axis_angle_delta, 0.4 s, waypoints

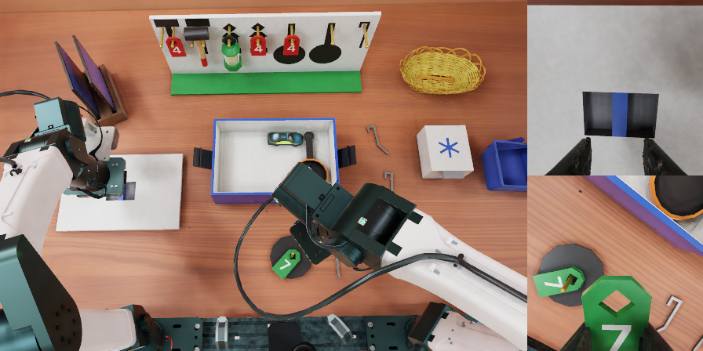R 180 -58 145, 20 7 -98, 57 -82 6, 29. L 286 332 69, 14 4 -99, 2 -100 -4, 33. Camera 56 26 795, 32 1 -95, -1 -100 -1

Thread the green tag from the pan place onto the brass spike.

right position: -5.1 1.9 -5.2; rotation: 0.02 0.98 0.22 11.8; gripper: 0.0
left position: 0.0 0.0 0.0; rotation: 0.59 0.76 -0.29 0.3; gripper: 3.2
